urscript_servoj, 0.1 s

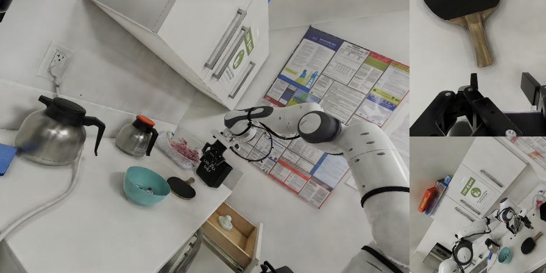R joints -9 49 -8 -73 19 122 46, 742 -154 134, 7 17 -98, 95 29 12, 56. Camera 48 656 384, 70 -70 -12, -55 -64 53
servoj([-0.1635, 0.8550, -0.1357, -1.2661, 0.3352, 2.1227, 0.8093])
rq_move(93)

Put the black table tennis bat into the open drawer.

servoj([-0.0962, 0.8416, -0.1451, -1.3485, 0.2031, 2.1892, 0.7693])
rq_move(92)
